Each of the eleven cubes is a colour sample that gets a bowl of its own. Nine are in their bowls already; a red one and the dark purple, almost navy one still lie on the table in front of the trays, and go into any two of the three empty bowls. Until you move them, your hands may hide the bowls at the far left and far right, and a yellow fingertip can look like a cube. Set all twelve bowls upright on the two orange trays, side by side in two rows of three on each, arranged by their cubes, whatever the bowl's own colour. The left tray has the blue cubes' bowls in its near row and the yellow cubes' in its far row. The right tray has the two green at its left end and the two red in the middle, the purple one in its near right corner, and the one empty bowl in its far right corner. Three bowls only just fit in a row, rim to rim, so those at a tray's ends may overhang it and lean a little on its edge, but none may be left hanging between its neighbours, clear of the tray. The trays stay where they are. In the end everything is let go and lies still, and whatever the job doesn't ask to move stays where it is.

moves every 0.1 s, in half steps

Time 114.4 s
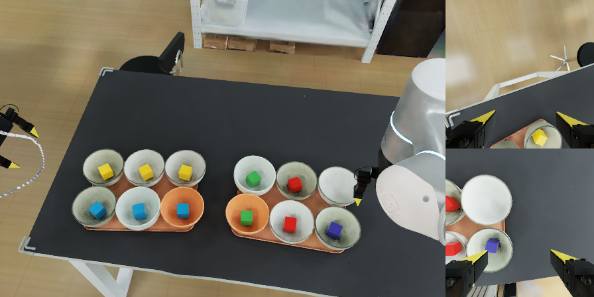C555 R594697350503600500598497481083e614578242 L374695384510597524536474590084e365585256

R621476497501504506500
R613476500501504506500
R581480502
R551486504
R522492501
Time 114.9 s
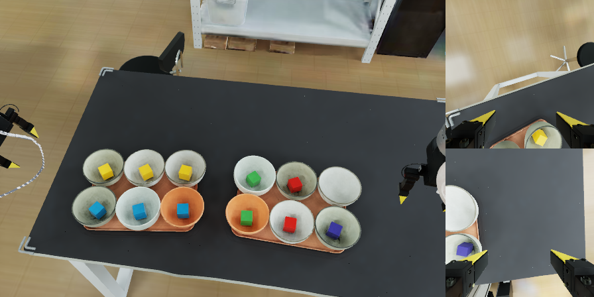C555 R614694349501600500598499480083e629583236 L374695384510597524536474590084e365585256

R506494503
R500496502
R500496502
hold
hold
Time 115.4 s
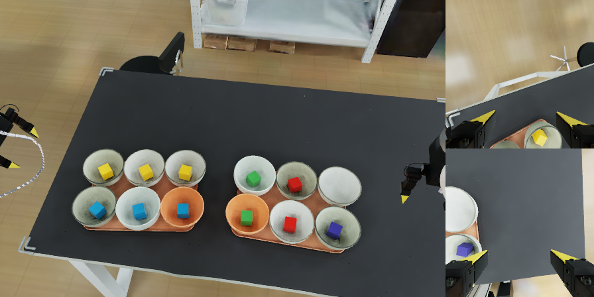C555 R615693349500600500598500479083e630583235 L374695384510597524536474590084e365585256

hold
hold
hold
hold
hold
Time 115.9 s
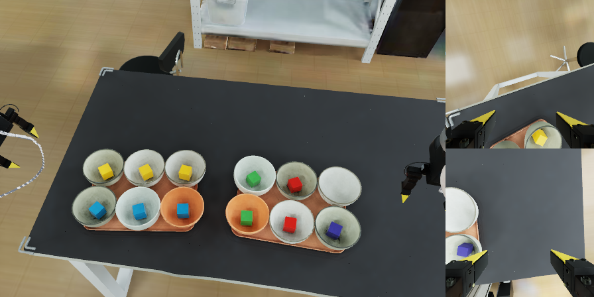C555 R615693349500600500598500479083e630583235 L374695384510597524536474590084e365585256

hold
hold
hold
hold
hold
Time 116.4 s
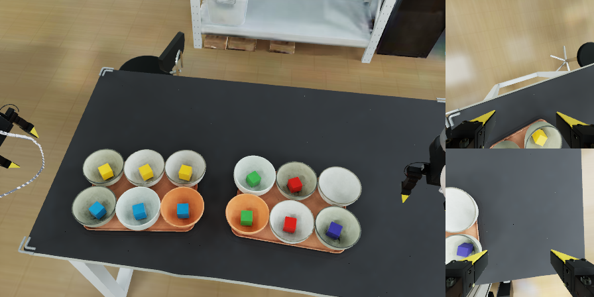C555 R615693349500600500598500479083e630583235 L374695384510597524536474590084e365585256

done
